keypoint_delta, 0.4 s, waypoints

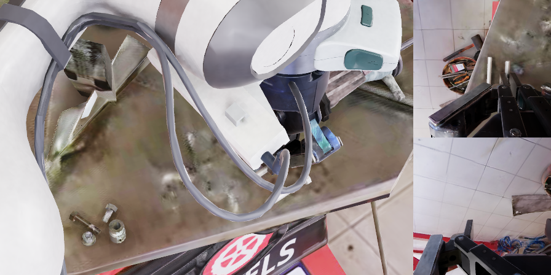R 596 909 27, 25 87 42, -85 -1 52, 88. L 68 772 536, -1 100 -1, -62 1 78, 8. Camera 810, 0 81 59, 100 -1 0

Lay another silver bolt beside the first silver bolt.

L500518499507499498496499509
